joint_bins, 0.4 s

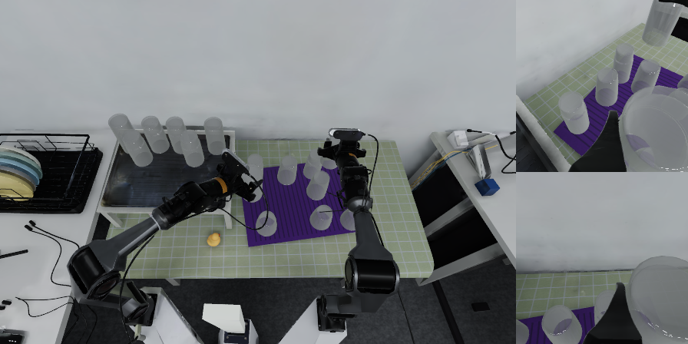R joints 0 86 -72 -6 17 5, 473 -313 319, 88 -1 -47, -1 -100 0, 60. L joints -45 86 -74 0 21 -2, 334 -36 323, 59 -62 -51, -72 -69 0, 60. Camera -114 -50 1084, 52 -1 -86, 2 -100 2

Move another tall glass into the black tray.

174 112 130 138 140 115 98 163 75 157 126 153 129 98
